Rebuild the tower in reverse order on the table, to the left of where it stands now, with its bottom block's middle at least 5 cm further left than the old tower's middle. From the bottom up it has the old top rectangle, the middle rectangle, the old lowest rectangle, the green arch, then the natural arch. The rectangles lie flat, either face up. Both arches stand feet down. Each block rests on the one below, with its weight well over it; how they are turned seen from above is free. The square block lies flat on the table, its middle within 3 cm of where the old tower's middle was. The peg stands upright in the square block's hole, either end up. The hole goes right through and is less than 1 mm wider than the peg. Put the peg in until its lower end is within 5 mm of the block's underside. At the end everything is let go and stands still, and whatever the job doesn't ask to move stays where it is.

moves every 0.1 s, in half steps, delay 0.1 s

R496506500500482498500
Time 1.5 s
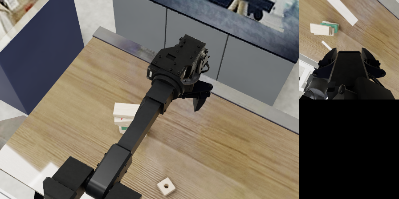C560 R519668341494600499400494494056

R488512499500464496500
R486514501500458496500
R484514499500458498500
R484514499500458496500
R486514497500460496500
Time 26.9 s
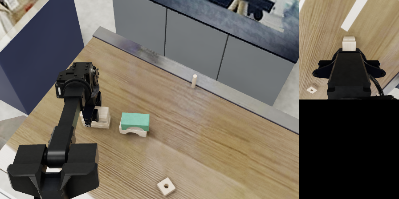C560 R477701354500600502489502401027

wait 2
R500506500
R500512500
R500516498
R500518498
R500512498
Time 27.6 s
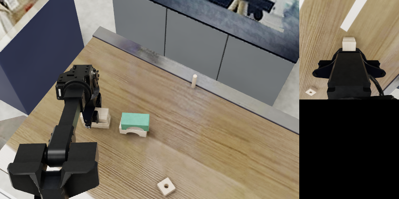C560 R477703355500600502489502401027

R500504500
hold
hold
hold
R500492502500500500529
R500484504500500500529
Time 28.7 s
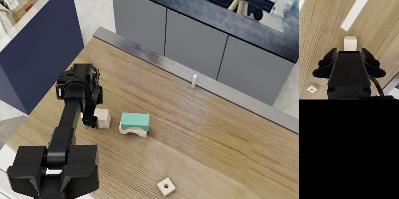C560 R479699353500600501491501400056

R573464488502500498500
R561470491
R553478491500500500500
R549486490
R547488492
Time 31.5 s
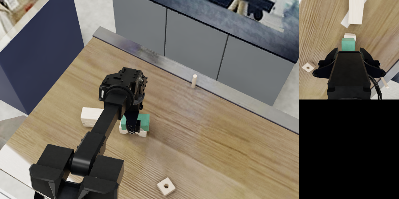C560 R499699350501600502493502400049

R496506500500500502492
R496500500498498500492
R496500500500498500492
R496498502500500500492
R496498500500498500492
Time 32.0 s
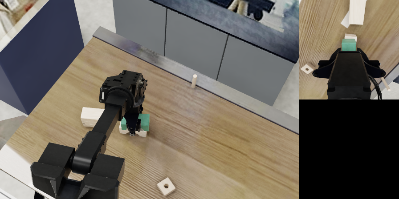C560 R499701349501600501494501400033

R494478503500502500492
R492460505500504500492
R475456506502504500495
R459452514504504498495
R436460516502502500506
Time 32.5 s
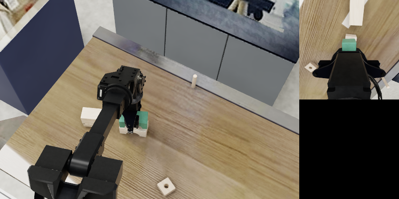C560 R497697349500600500492500400029

R428472518502502500500
R440480515
R447488511
R455496510502502500500
R459498508
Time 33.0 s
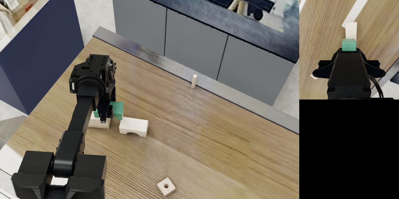C560 R485692353500600501489501401029

R465498507
R475498506
R482502504
R486508505
R486510503
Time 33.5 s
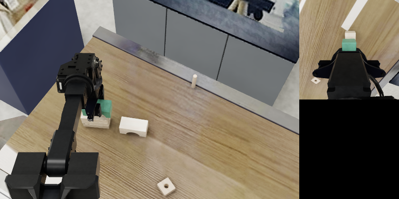C560 R479693353500600501490501401029

R486512503
R486512503500502502500
R488510501
R492504501
R494500501
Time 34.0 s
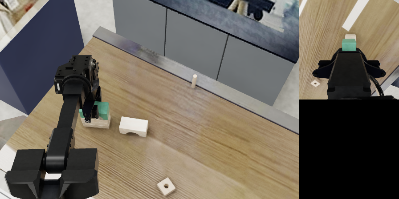C560 R478695354500600500490500401029

R496500502
R494500503
R496500502
hold
hold
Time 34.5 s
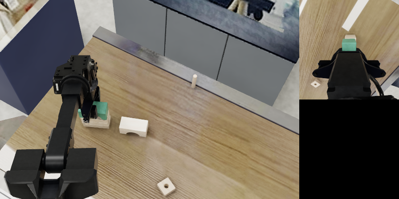C560 R477695354500600500489500401029

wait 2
R500506500
R500512500
R500514498
R500516498
R500512496
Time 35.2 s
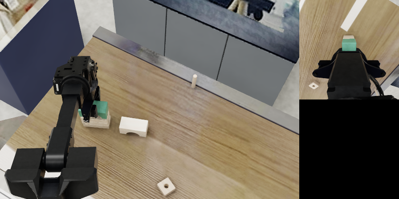C560 R477696355500600502489502401029

R500506496
R498504496
R500504496
hold
R498502496
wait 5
R500494500500500500528
R500484504502500500528
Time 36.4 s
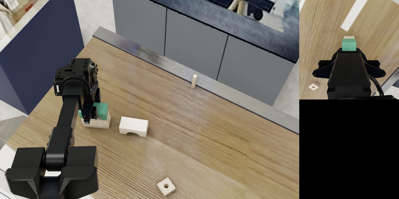C560 R477697354500600501489501401034

R510472503502504500517
R524464504502508500500
R545464496502506500500
R559468491502502500500
R575482489
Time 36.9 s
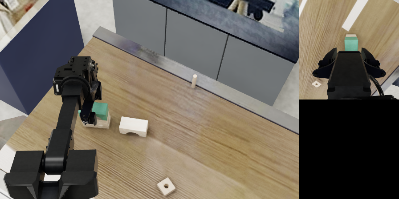C560 R479694353500600501488501401055

R583496491504506498500
R571504492504508498500
R555512493502506500500
R545520496
R536522497500504500500
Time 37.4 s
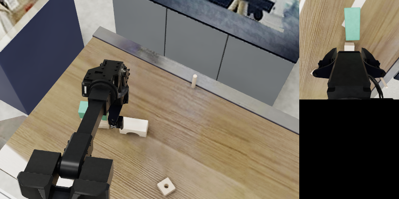C560 R492695351500600501485501401055

R530518497
R524516496
R520514500
R516514501
R514514501
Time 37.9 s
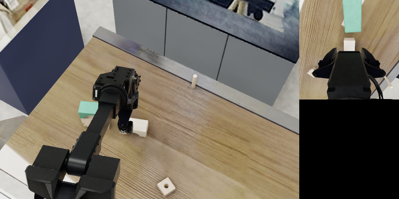C560 R496698350500600501484501401055

R512514501500502500500
R512514501
R512510501
R512506501
R512502501
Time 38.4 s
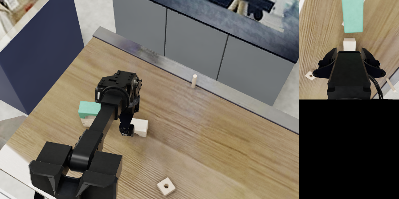C560 R497702350500600501483501401055

R510500501
R510498501
R510498501
R508498503
R504498502
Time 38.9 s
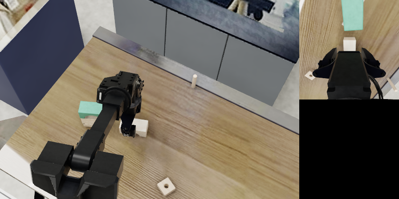C560 R498702350500600501482501402055

hold
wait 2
R502512500500500500495
R502526500500500500495
R500530500500500500492
R498528496498502500492
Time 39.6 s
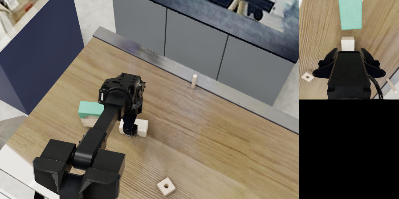C560 R498705350501600502483502402050

R498514496498502500492
R498506496498500502492
R500502496498500500492
R498502498498500500492
R498502498500500500492
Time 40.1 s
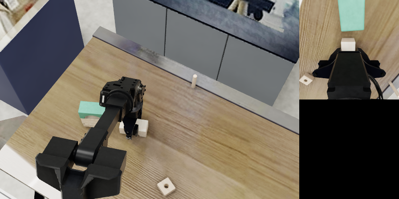C560 R498707350501600502483502402036

R498502498500500500492
R498480500500500500492
R500456504500500500492
R491438507502496500495
R481422510504492498495
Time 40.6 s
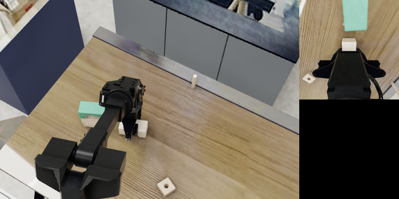C560 R498705349500600499483499401029

R473408512504492498506
R467400511504496500500
R450420516506496501500
R434442516506494501500
R437462513
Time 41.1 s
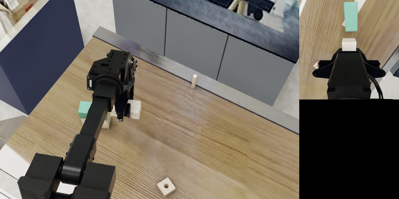C560 R493687351500600500485500401029

R441482513
R449496514
R453502512
R459504510502496500500
R471504508
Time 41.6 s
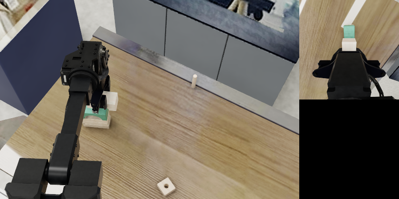C560 R482684353500600501487501401029

R478506504
R484508503
R484510503
R484512501
R484512501
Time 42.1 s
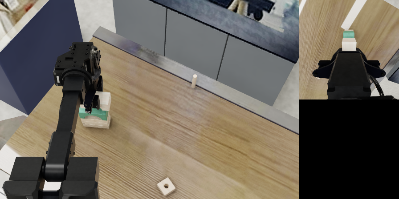C560 R479685354500600502488502401029

R484514499498498500500
R486508501
R490504499
R492500501
R492500501
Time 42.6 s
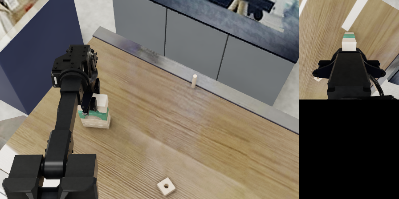C560 R478688354500600501489501401029

R492500499
R494498501
R496500502
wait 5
R500506498
R500512498
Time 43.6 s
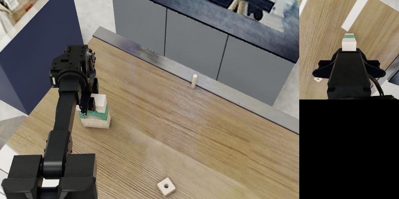C560 R477688354500600501489501401029

R500516498
R498518498
R500512498
R500506498
hold
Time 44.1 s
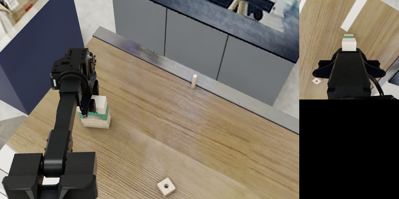C560 R477690355500600502489502401029

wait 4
R500494500500500500528
R498484502502500500528
R508468501502504500517
R518456498502510500500
R532448479500522500500
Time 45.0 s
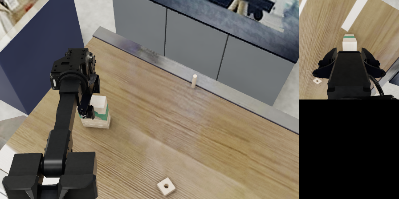C560 R477689354500600501488501401056

R541440465500530500500
R552466456502532500500
R562498451504534500500
R558506455504530500500
R556510459504530498500
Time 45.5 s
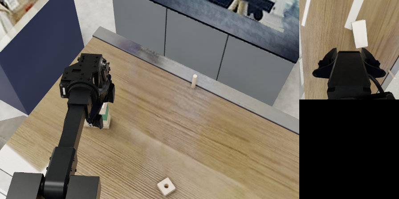C560 R485684345500600500467500406056

R556516457504530498500
R554520457502528500500
R554518457502530500500
R558520455502532500500
R556518455502530500500
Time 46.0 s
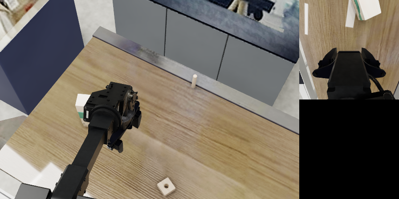C560 R496690334500600500447500415056

R554520457502532500500
R554522455502534500500
R550522456502532500500
R546524462502528500500
R539524465500524500500
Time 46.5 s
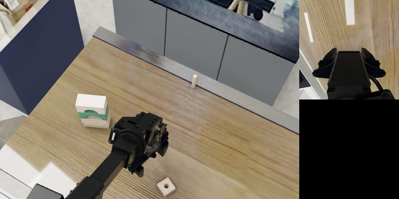C560 R507697324500600501429501430056

R535522471500522500500
R528516474500518500500
R522514480498514500500
R515514485500512500500
R513514489500508500500
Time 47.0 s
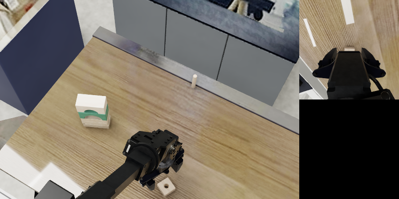C560 R513702319501600501420502440056

R513512489500506502500
R513512491500506500500
R511512491500506500500
R511512491500506500500
R511510491
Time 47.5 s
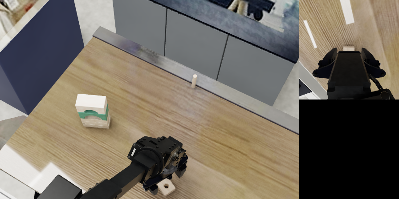C560 R514705317501600501418501443056

R507504495
R506500499
R506498499
R506498499
R506498497
R504498498
hold
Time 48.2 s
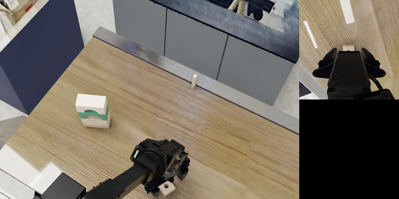C560 R515706316501600501417501445056

hold
hold
R500516500500500500495
R500532498498500500495
R498526496498500502490
R496512496498500502490
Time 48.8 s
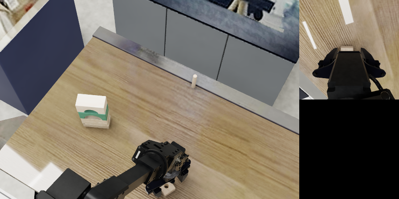C560 R515709317501600502417502445050

R498502498500500500490
R498502498500500500490
R498502498500500500490
R500500500500500500490
R488486519500494500490
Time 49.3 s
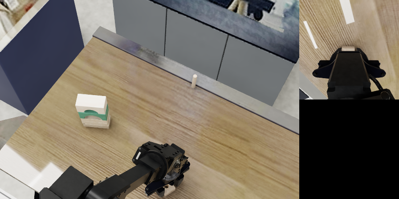C560 R515710316501600501417501445033

R479472538502488500490
R469474557500480500490
R462480569500474500495
R467490551500480502495
R465494551498480502495
